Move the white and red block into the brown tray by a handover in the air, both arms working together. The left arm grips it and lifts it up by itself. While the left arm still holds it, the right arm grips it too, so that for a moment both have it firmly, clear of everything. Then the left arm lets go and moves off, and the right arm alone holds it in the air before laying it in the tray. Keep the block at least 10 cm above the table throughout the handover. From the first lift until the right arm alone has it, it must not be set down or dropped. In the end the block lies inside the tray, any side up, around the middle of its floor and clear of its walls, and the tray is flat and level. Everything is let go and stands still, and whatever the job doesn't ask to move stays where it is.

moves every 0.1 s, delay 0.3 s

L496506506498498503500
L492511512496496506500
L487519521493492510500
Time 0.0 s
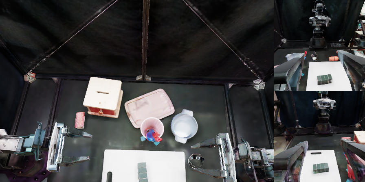C563 R541682286400500501501500600061 L462677294600494499499493400060

L484524526491489513500
L488519520493492510500
L487519519492491510500
L485522522491489511500
L483526526489486513500
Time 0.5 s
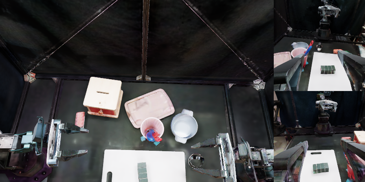C563 R541682286400500501501500600061 L458684302599507508509487401060

L482527526488485513500
L483526524489486513500
L484525524489486513500
L485523523490485512500
L486521523490485512500
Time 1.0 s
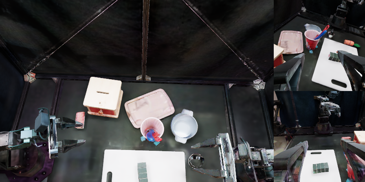C563 R541682286400500501501500600061 L451695312594527523529475408060

L487519522491485512500
L488518522492484513500
L489516522493484513500
L490515520494485513500
L490516518493486512500
